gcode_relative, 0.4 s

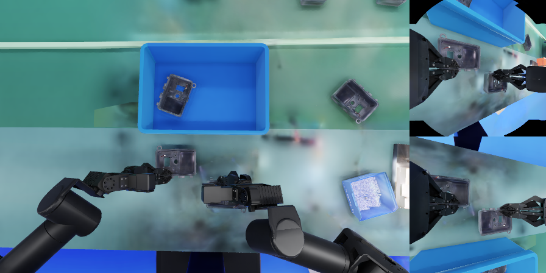R 227 -57 69, 0 34 -94, 100 -1 0, 4. L 244 121 63, 1 -60 -80, -100 -3 1, 4. Camera 316 -24 881, 7 3 -100, 1 -100 -3

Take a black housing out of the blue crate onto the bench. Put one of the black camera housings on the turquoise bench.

T1 G91 G1 X-3.0 Y0.2 Z-12.3 A0.0 B0.0 C0.0 S0.0
T2 G91 G1 X1.4 Y-4.3 Z-9.7 A0.2 B-0.3 C-0.5 S0.0
